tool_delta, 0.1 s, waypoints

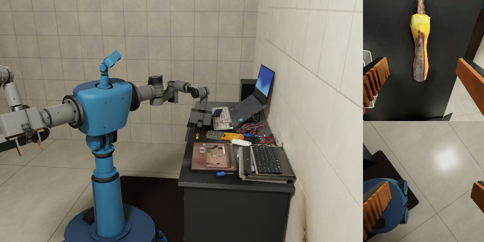R -569 513 1095, 28 93 -25, -67 0 -74, 68. L 111 783 1957, -12 97 18, -99 -14 7, 58. Base. Head 35 52. Camera 834, 0 34 94, 100 0 0

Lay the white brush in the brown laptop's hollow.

R500500501500500500500 L504490498500500501500 B500500500 E499499
